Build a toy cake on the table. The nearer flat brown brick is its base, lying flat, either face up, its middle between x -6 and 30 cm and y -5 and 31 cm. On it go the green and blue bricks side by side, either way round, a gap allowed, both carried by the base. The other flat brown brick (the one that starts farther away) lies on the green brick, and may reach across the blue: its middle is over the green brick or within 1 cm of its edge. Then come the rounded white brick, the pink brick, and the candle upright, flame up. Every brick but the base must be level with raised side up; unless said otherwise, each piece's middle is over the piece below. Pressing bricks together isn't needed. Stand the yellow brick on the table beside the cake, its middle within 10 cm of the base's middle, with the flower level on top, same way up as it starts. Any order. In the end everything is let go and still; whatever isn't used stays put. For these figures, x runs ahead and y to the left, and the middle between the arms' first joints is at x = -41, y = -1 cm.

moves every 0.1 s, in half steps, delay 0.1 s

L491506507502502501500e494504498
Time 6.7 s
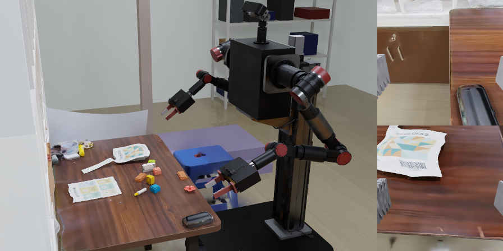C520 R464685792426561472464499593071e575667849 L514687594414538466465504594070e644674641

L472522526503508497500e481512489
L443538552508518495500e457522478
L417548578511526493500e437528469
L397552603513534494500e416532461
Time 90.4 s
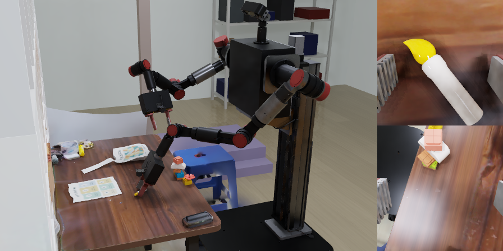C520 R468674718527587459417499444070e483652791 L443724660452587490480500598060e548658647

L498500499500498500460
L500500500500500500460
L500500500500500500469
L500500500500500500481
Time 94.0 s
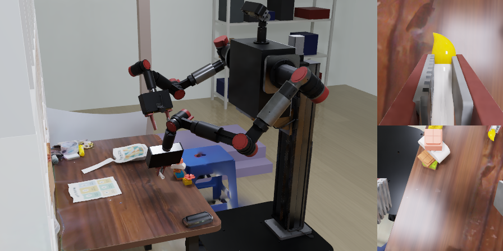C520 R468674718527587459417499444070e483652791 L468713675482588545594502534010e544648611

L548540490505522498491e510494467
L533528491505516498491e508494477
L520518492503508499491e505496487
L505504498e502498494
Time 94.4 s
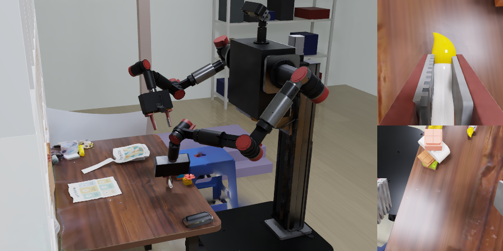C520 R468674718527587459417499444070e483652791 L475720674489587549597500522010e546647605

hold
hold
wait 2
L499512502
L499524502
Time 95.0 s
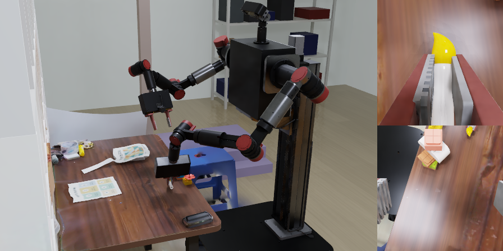C520 R468674718527587459417499444070e483652791 L475721673489587549597500522010e547648605

L502518501
L502510501e515532524
L500508500e517538530
L503508503501500498520
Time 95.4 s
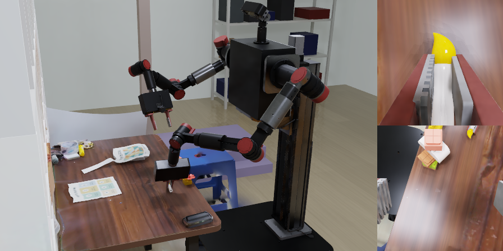C520 R468674718527587459417499444070e483652791 L475724672488587548597500523010e548651607

L501502503500500500520
L500500500500500500514
hold
hold
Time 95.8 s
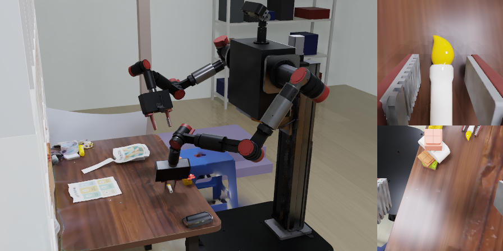C520 R468674718527587459417499444070e483652791 L476724673489587549597500522029e549653609

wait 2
L501484498
L502468494
L501448492500500500507
L502428490500500500507e501496492
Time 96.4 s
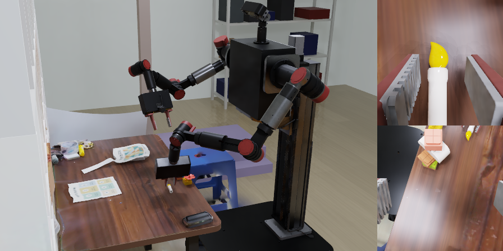C520 R468674718527587459417499444070e483652791 L476718673489587549598500522033e549652607

L500454494e502504501
L501492498
L500502500
hold
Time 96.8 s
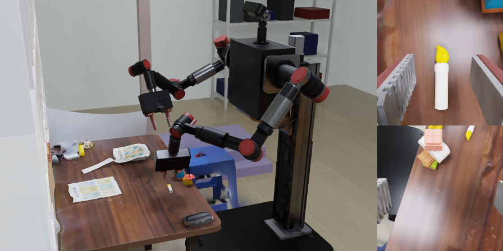C520 R468674718527587459417499444070e483652791 L476712671489587549597500522035e549651607

hold
hold
L501512503492502497500e491498514
L506536506472502488500e467490550
L507548505451504482500e447476589
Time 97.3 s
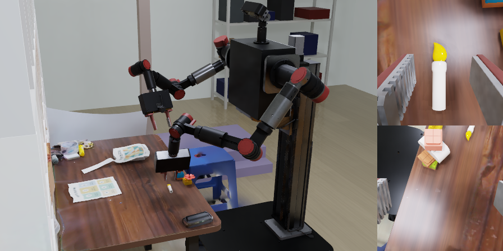C520 R468674718527587459417499444070e483652791 L477716671493591540597497522035e545650613

L501532498439504487500e442466607
L491504488441502494500e452460604
L490490488460502498500e471470568
L496492501485502501500e489486530
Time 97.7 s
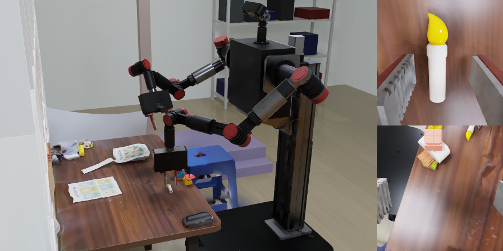C520 R468674718527587459417499444070e483652791 L477720670500600505598499521035e537645628

L499496502
hold
hold
hold
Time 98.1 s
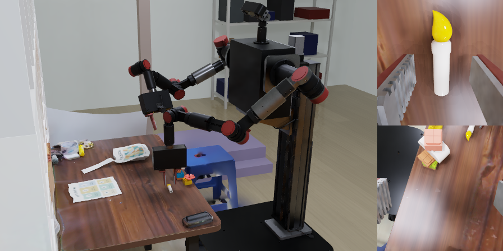C520 R468674718527587459417499444070e483652791 L476719670500600501598500521035e536643632

L500512500
L500524500
L502528501
L502522501500498500500e516526525
L502514501e517528530
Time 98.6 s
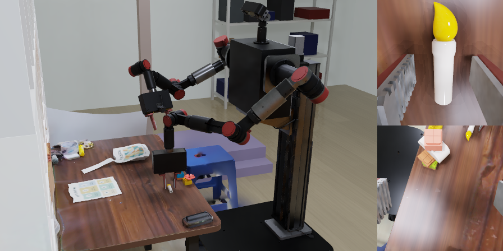C520 R468674718527587459417499444070e483652791 L476724669499600500598501522035e537645633

L503512503
L501508503500500500471
L499502502500500500471
L500500500500500500481
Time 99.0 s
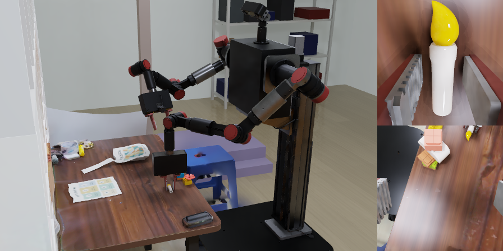C520 R468674718527587459417499444070e483652791 L476726669500600500598500522014e539648636

L500500500500500500493
hold
hold
hold
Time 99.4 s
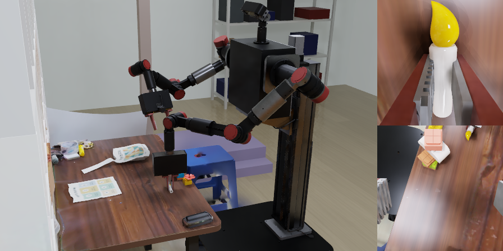C520 R468674718527587459417499444070e483652791 L476726669500600500598500522010e539648636

L500484500
L500468500
L500444500e500500506
L501428498e497496508
L499410504515496505500
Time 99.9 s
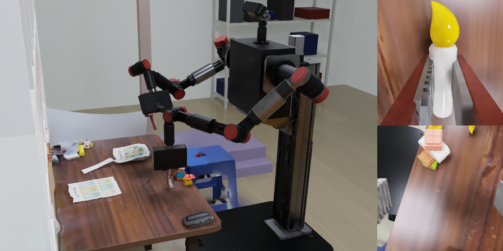C520 R468674718527587459417499444070e483652791 L477717669500600500598500522010e539648635

L499402504529494513500
L499398496533492514500
L501398498533492514500
L499406502533494514500
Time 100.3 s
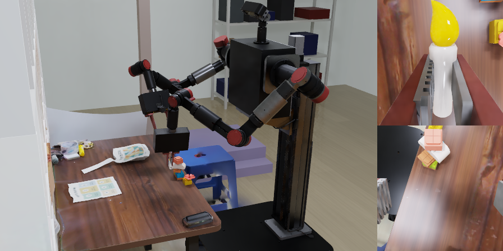C520 R468674718527587459417499444070e483652791 L476692671489596524596504527010e541650627

L499416502533494514500
L500454500518496509500
L501490498
hold
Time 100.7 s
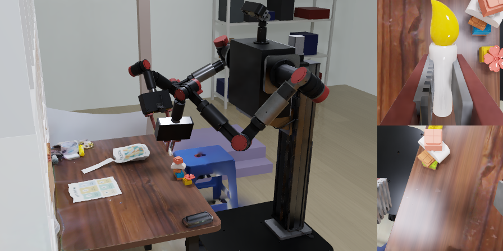C520 R468674718527587459417499444070e483652791 L476681671482591537595506530010e544653623

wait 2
L503506510504502499500e504506501
L511518534517508500500e516520504
L519530564531516503500e531538507
L528534589543518505500e547550512
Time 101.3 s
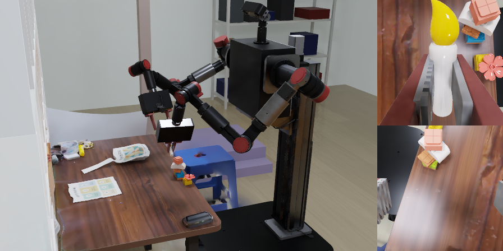C520 R468674718527587459417499444070e483652791 L478683676484587546596504526010e547656624

L535532604555516507500e562562518
L536522607562512510500e575566521
L533510597565504513500e587566525
L522500576565492515500e594562528
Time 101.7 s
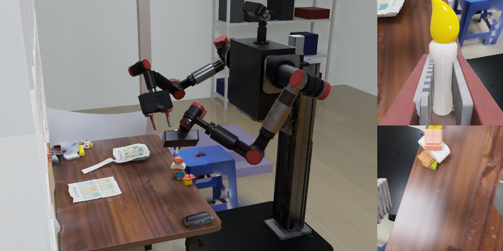C520 R468674718527587459417499444070e483652791 L485688700484554583599504516010e563670628

L511496551560480515500e602554528
L503498522555470513500e604546529
L495506496545464510500e600536530
L492514480534462506500e589526526
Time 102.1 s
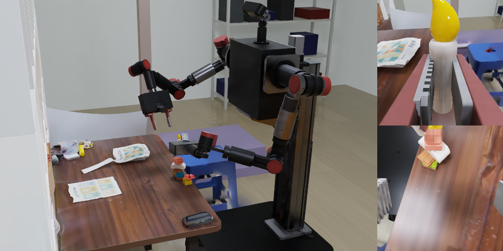C520 R468674718527587459417499444070e483652791 L485687706462514591592505538010e583679634

L493520472526464503500e577518521
L496522471517472500500e558510517
L499516480509484499500e532504512
L501508492503494499500e511502504
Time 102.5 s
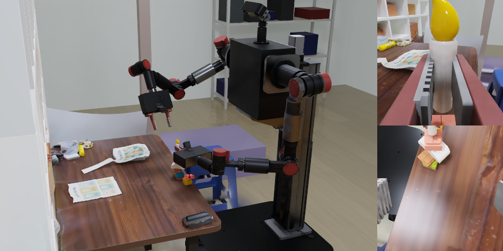C520 R468674718527587459417499444070e483652791 L484691700444502583583500556010e595683638

hold
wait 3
L502504501
L502506501
L502508501
